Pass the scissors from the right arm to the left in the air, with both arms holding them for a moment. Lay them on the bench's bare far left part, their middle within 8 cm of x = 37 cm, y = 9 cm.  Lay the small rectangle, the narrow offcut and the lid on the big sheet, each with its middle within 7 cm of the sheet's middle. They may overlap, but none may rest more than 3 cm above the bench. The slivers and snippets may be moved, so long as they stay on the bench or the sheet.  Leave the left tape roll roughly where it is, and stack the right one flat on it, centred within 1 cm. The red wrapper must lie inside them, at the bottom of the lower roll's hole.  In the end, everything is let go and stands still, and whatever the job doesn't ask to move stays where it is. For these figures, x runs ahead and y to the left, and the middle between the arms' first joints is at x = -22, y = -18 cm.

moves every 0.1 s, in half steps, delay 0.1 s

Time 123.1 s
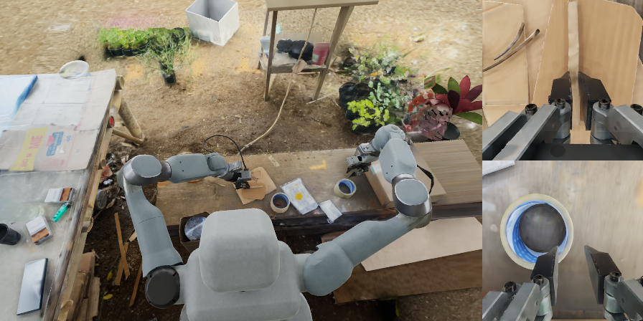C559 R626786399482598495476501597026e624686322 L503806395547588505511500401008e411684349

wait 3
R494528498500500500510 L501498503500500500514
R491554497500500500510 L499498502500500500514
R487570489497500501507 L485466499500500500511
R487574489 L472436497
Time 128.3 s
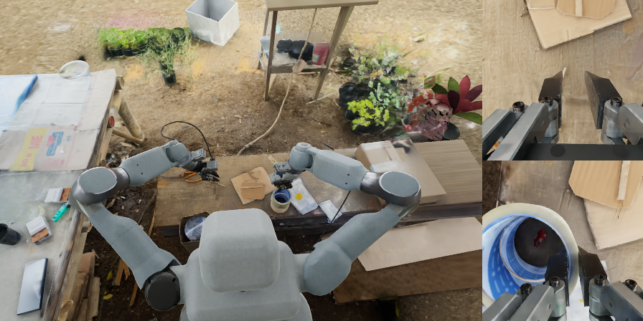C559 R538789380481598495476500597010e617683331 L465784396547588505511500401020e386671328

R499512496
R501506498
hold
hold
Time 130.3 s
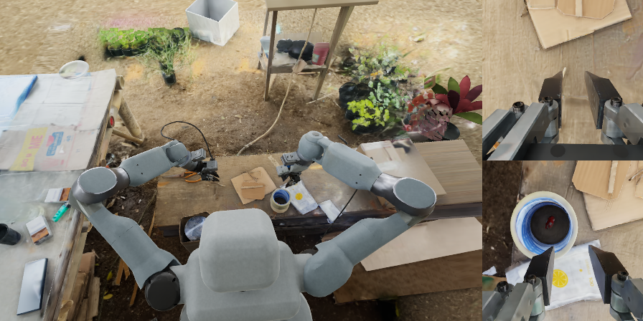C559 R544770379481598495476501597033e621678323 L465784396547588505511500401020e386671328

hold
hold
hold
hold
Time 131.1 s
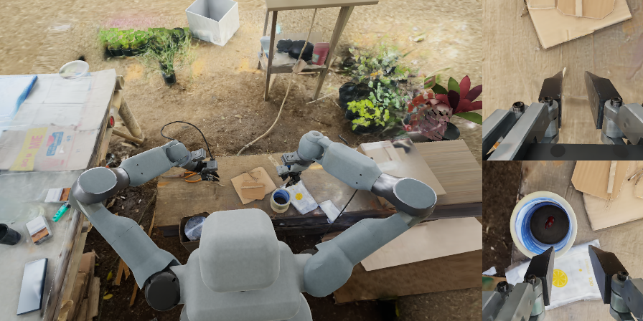C559 R544770380481598495476501597033e621678323 L465784396547588505511500401020e386671328

done
